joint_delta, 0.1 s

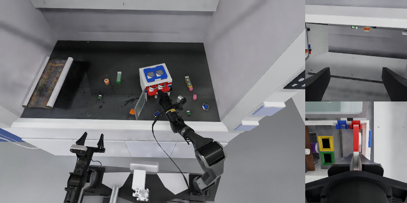R joints 31 101 -51 4 -43 88, 444 -53 148, 89 45 -1, 1 0 100, 9. L joints -4 0 3 -1 8 -3, 187 282 90, 99 -8 -7, 7 100 -7, 86. Camera -86 -37 940, 51 2 -86, 6 -100 1

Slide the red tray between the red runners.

R496510481496503503491
